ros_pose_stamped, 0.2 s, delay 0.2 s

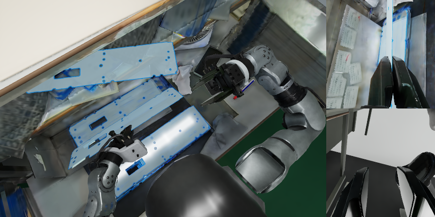R 188 -136 368, 6 100 7, -96 8 -25, 31. L 280 22 165, 49 -74 -46, -71 -4 -70, 2. Camera 118 19 718, 26 -20 -94, -62 -79 0
right_pose: {position: {x: 0.1879, y: -0.1356, z: 0.3683}, orientation: {x: -0.525, y: 0.433, z: 0.428, w: 0.594}}
right_gripper: {position: 0.0308}
left_pose: {position: {x: 0.2801, y: 0.0217, z: 0.1648}, orientation: {x: 0.499, y: -0.692, z: 0.521, w: 0.020}}
left_gripper: {position: 0.0019}

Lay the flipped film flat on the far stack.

right_pose: {position: {x: 0.1879, y: -0.1356, z: 0.3681}, orientation: {x: -0.525, y: 0.434, z: 0.429, w: 0.594}}
right_gripper: {position: 0.0313}
left_pose: {position: {x: 0.3187, y: 0.0049, z: 0.1318}, orientation: {x: 0.480, y: -0.710, z: 0.515, w: -0.024}}
left_gripper: {position: 0.0000}
